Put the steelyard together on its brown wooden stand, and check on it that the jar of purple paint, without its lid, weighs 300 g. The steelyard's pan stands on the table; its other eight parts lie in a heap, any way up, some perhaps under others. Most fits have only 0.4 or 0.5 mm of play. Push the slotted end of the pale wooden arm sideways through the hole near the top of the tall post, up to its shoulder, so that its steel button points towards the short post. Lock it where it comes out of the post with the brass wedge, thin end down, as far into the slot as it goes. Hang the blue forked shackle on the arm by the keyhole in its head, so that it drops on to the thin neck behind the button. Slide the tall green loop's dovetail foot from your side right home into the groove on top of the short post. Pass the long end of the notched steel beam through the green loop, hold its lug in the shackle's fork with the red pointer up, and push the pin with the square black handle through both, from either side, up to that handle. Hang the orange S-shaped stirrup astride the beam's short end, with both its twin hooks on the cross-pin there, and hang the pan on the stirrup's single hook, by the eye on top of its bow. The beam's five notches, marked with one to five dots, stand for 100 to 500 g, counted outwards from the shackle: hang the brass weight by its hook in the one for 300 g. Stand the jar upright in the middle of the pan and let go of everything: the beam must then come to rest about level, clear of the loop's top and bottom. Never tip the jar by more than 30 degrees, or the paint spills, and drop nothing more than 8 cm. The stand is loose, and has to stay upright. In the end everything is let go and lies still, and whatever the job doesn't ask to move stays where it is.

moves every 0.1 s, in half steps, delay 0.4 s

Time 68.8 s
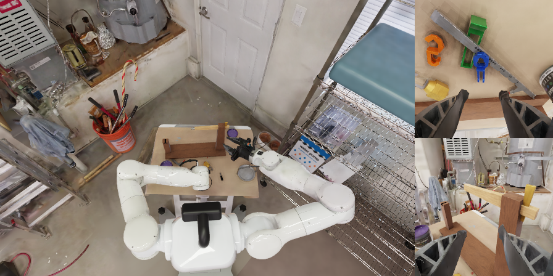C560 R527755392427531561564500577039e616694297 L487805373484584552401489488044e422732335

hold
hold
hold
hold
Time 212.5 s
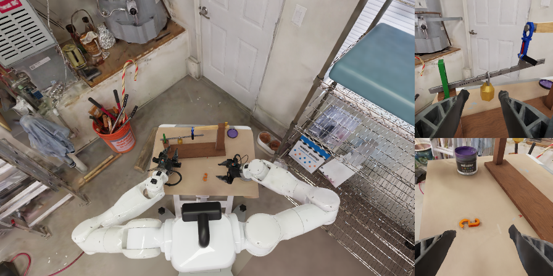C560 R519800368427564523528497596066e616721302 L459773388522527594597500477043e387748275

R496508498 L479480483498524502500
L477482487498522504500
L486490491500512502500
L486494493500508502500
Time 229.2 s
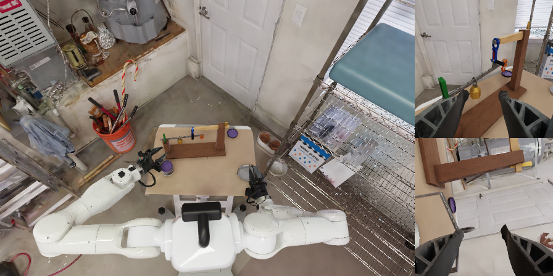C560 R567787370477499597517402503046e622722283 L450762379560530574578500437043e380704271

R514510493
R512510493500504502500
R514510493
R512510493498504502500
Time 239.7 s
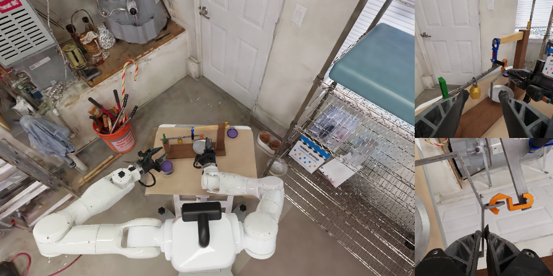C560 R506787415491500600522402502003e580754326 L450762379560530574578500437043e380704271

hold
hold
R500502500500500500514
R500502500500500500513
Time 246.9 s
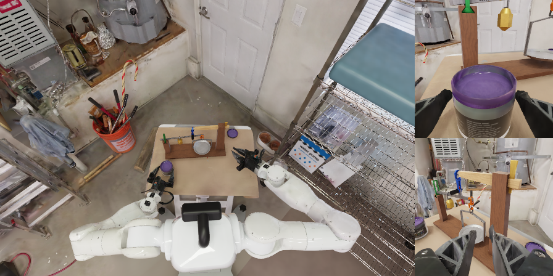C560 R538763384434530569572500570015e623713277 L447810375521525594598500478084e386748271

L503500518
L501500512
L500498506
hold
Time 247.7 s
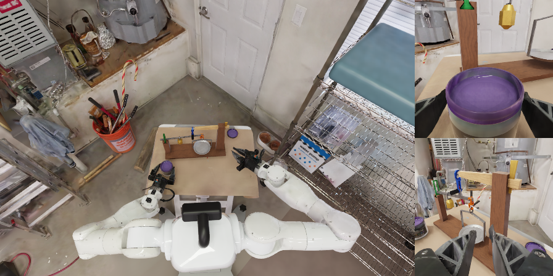C560 R538763384434530569572500570015e623713277 L447811379521525594598500478084e388751272

hold
L500498500500500500460
L500500500500500500460
L500500500500500500460
L500500500500500500460
L500500500500500500460
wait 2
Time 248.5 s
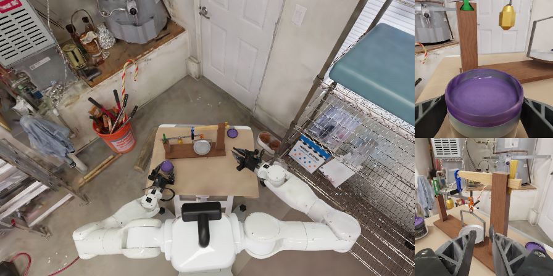C560 R538763384434530569572500570015e623713277 L447811379521525594598500478074e388751272

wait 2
L506476502
L510452502
L538452510502494500490
L561468515502490500490
L574478512502492496490
L568482511502490498490
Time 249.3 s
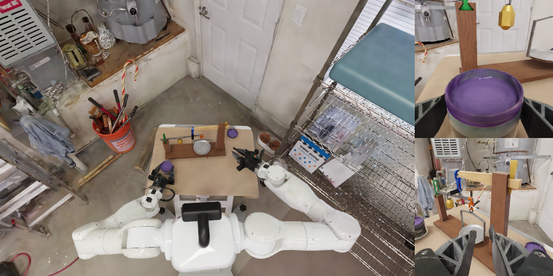C560 R538763384434530569572500570015e623713277 L448809379521526594598500478074e388751273

L571484513502488498490
L574484512502492498490
L569484513502492498490
L567488515500488500490
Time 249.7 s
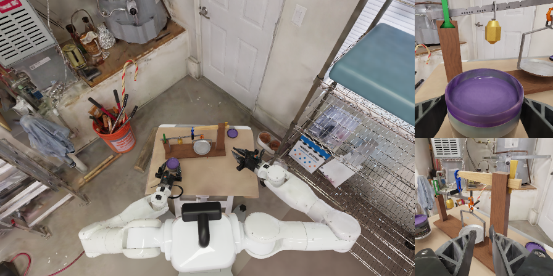C560 R538763384434530569572500570015e623713277 L458804381514526595599501485074e392757275

L569486513500490498490e575556516
L569486513502490498490e579550516
L563490513502488500490
L564492511500490500490
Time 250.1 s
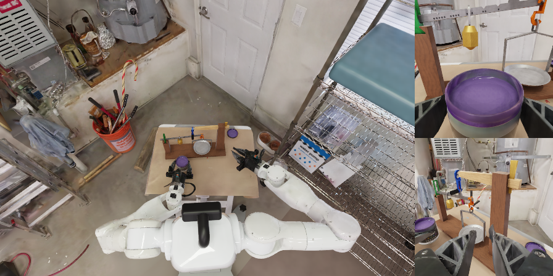C560 R538763384434530569572500570015e623713277 L472802383507526596600501493074e404769279

L540492508500494500490
L530494507500496500490
L528494507502494502490
L534490508502494500490
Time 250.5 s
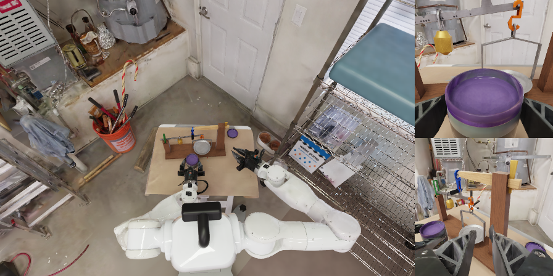C560 R538763384434530569572500570015e623713277 L486800386500526597600500500074e419779282

L528494505
L520494505
L516496505502496500490
L514494505
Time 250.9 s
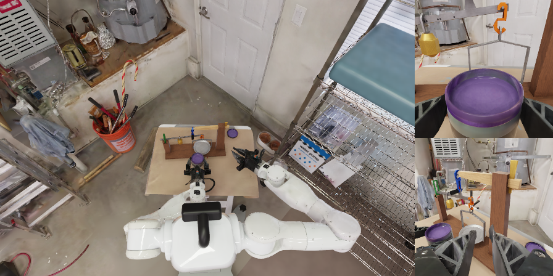C560 R538763384434530569572500570015e623713277 L492799387496526596600500504074e427782285

L516494503
L514494503500498500490
L514494503
L508494502
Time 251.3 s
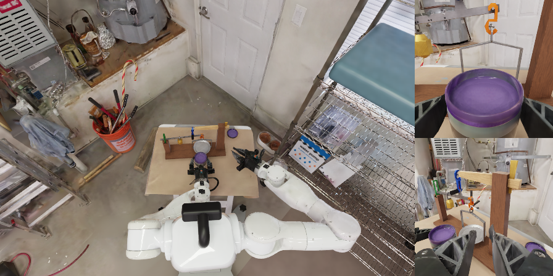C560 R538763384434530569572500570015e623713277 L496799388494526596600500506074e432783287

Le510504494
Le508504494
hold
hold
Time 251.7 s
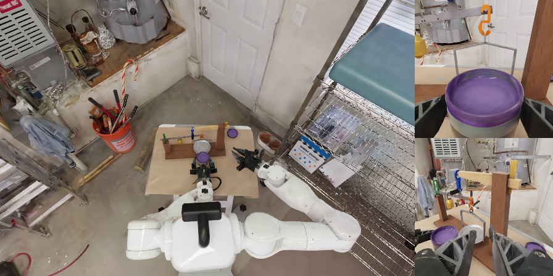C560 R538763384434530569572500570015e623713277 L499798388493527596600500507074e436784288

hold
L501500512502498500490
L501500524504496500490
L498498536
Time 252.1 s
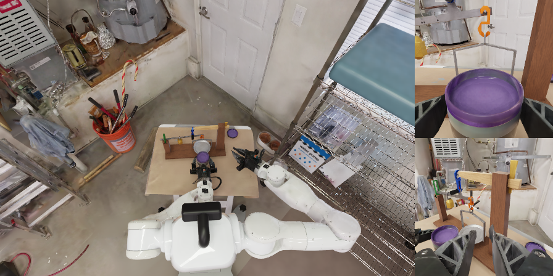C560 R538763384434530569572500570015e623713277 L499798388493526596600500507074e436784287

L496496544
L496496546
L496496546
L496496542
L496496538
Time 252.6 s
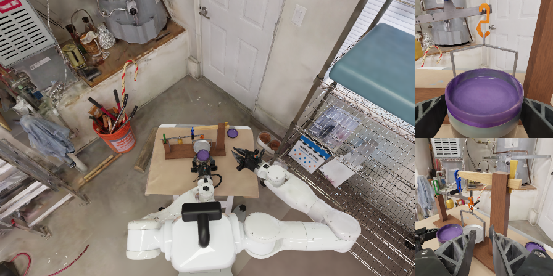C560 R538763384434530569572500570015e623713277 L499799393491525596600500509074e438784289

L496496532
L497496530
L497496530
L499496530
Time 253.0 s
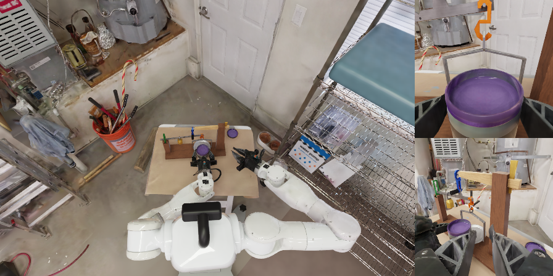C560 R538763384434530569572500570015e623713277 L499799401491525596600500509074e440783294

L499496526
L497496522
L497496520
L499496518
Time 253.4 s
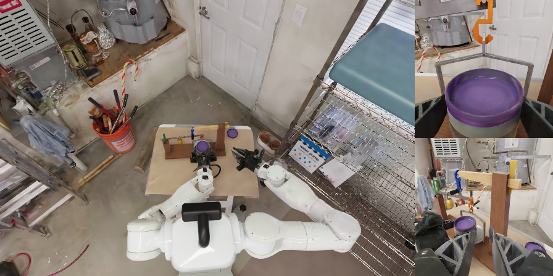C560 R538763384434530569572500570015e623713277 L498799407491525596600500509074e441782297

L499496518
L499496518
L499496516
L500496508
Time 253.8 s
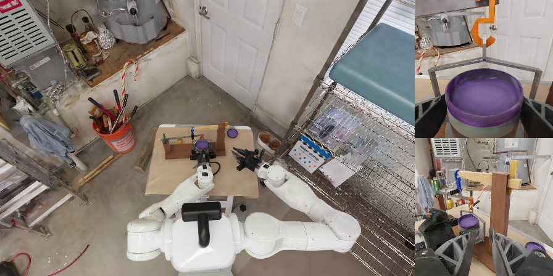C560 R538763384434530569572500570015e623713277 L498799410491525596600500509074e442781299

L500496504
L500496502
L500496502
L500496502
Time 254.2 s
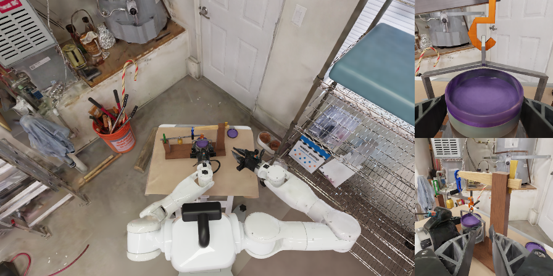C560 R538763384434530569572500570015e623713277 L498799413491525596600500509074e443780301

L500496502
L500496502
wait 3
L500504500
L500508498
L498512498
L500514498
L500516498
L500516496
L502514496
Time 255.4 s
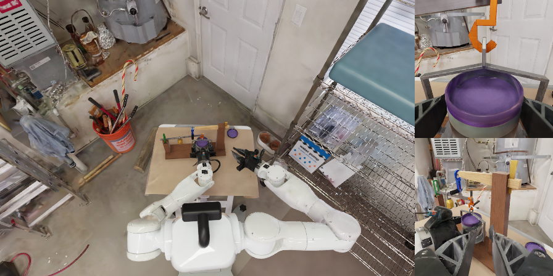C560 R538763384434530569572500570015e623713277 L498799414491524597600499509074e443780301

L502514496
L502512496
L502510496
L502510496
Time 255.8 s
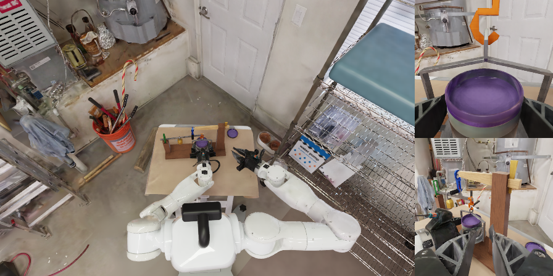C560 R538763384434530569572500570015e623713277 L497800414491524597600500509074e443780301

L502510496
L500510496
L500508496
L500506498
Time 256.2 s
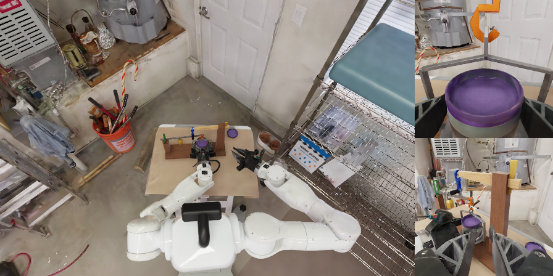C560 R538763384434530569572500570015e623713277 L497801414491524597600499509074e444780301

L500504498
hold
hold
hold
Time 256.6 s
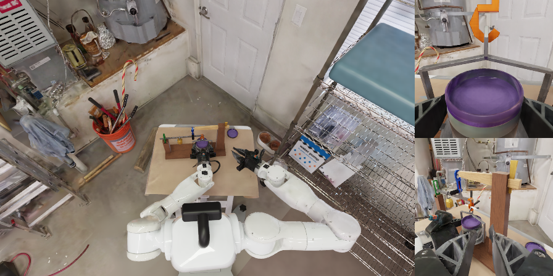C560 R538763384434530569572500570015e623713277 L498801413491524597600500509074e444780301

hold
L500500500500500500514
L500500500500500500512
L500500500500500500511
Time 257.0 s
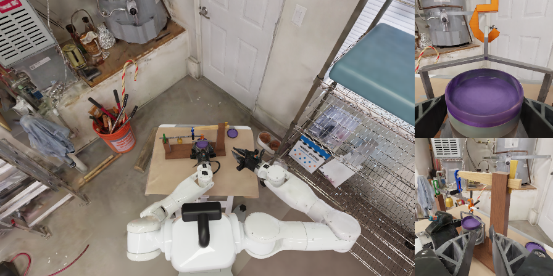C560 R538763384434530569572500570015e623713277 L498802413491525597600500509074e444780301

hold
hold
hold
hold
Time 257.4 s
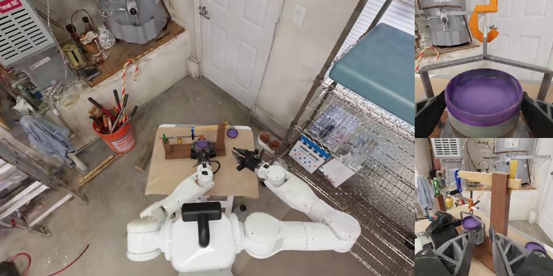C560 R538763384434530569572500570015e623713277 L498802413491525597600500509083e444780301

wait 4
L501496478
L504494456
L507494446
L505492446
L504492450
L504494458
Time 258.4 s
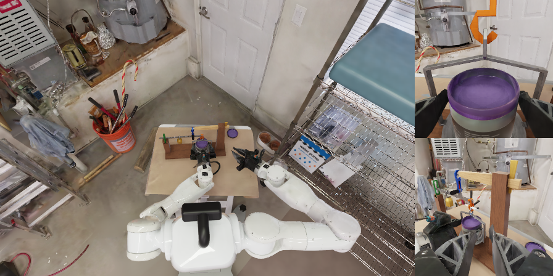C560 R538763384434530569572500570015e623713277 L498801411491525597600500509084e443781299

L504496466
L501496480
L501498484
L499496484
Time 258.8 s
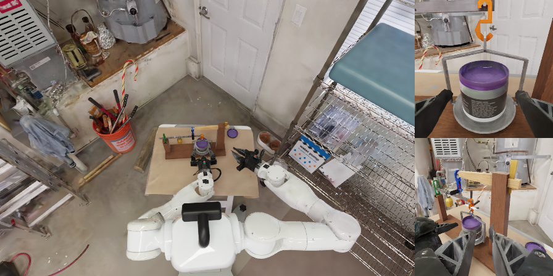C560 R538763384434530569572500570015e623713277 L499800400491525597600500509084e440783294

L501498482
L501498484
L501498484
L499498484
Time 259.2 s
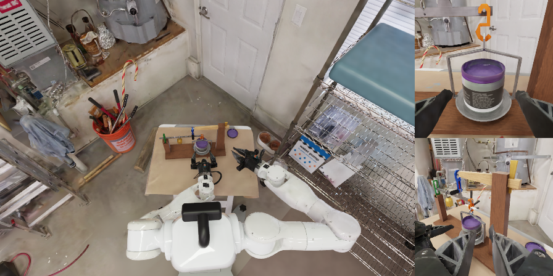C560 R538763384434530569572500570015e623713277 L499799396491525597600500509084e439783291

L499498488
L498500494
hold
hold
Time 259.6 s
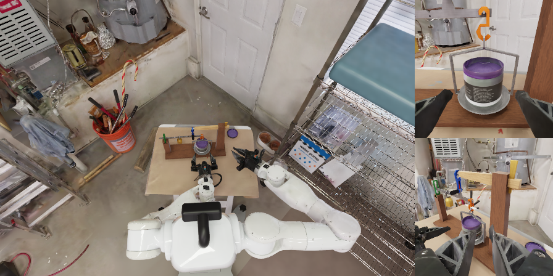C560 R538763384434530569572500570015e623713277 L500799393491525597600500509084e439784289

hold
hold
hold
hold
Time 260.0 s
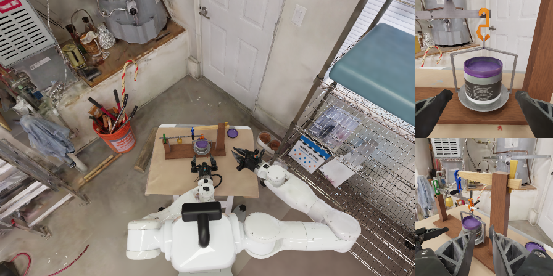C560 R538763384434530569572500570015e623713277 L500799392491525597600500509084e439784289

hold
hold
hold
hold
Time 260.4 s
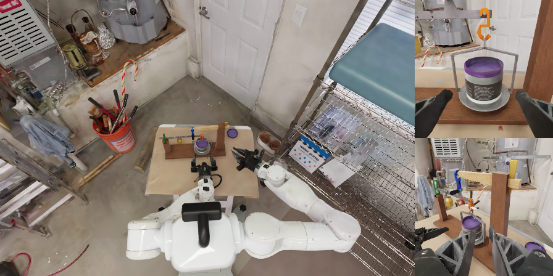C560 R538763384434530569572500570015e623713277 L499799392491525597600500509084e438784289

hold
hold
hold
hold
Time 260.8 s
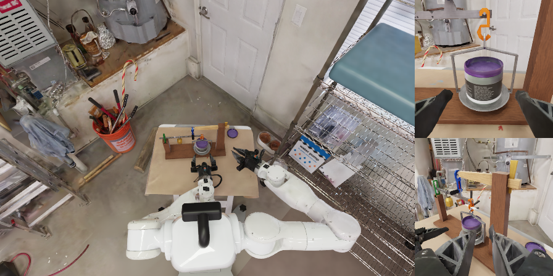C560 R538763384434530569572500570015e623713277 L499799392491525597600500509084e438784289

hold
hold
hold
hold
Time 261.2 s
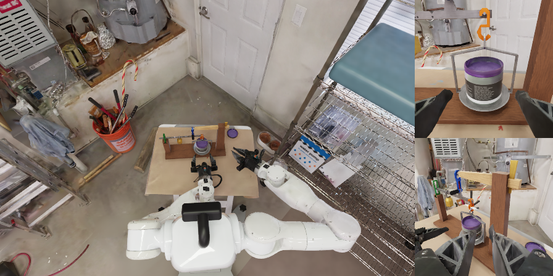C560 R538763384434530569572500570015e623713277 L499799392491525597600500509084e438784289

done
